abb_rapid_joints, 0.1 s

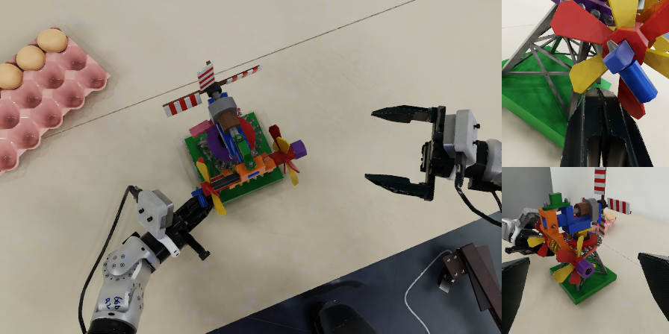R joints -15 -84 24 2 83 -20 53, 288 -171 195, 49 87 -5, 87 -49 -1, 81. L joints -46 45 -56 25 -74 -9 -40, 328 48 67, 42 -90 -10, -82 -43 38, 0. Camera 141 53 829, 26 -9 -96, -33 -94 0
T_ROB_R: MoveAbsJ [-15.0,-84.5,23.6,1.6,83.0,-20.2,53.5], vmax, fine, tool0;
T_ROB_R: g_MoveTo 81.3;
T_ROB_L: MoveAbsJ [-45.8,45.5,-55.6,25.3,-73.5,-8.9,-40.4], vmax, fine, tool0;
T_ROB_L: g_MoveTo 0.0;

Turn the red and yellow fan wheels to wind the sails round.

T_ROB_R: g_MoveTo 81.8;
T_ROB_L: MoveAbsJ [-46.2,45.5,-55.3,25.5,-73.7,-9.3,-40.2], vmax, fine, tool0;
